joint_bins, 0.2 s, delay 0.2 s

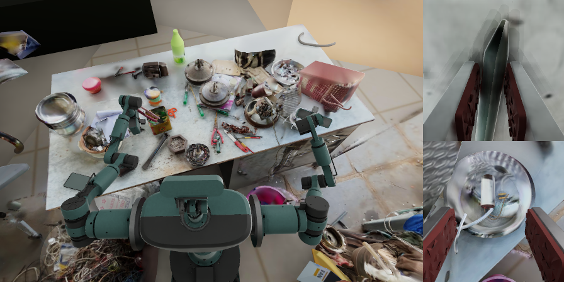R joints 145 -64 65 93 16 -105 -137, 541 -572 186, 57 -28 -77, -45 -90 -1, 39. L joints -142 -98 99 -48 -3 99 67, 598 369 13, 2 -1 -100, -98 -19 -1, 13. Camera -138 -47 1189, 48 -1 -88, -2 -100 0

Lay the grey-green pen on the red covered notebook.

128 128 128 128 128 128 128 113 125 130 126 121 122 135 137 0
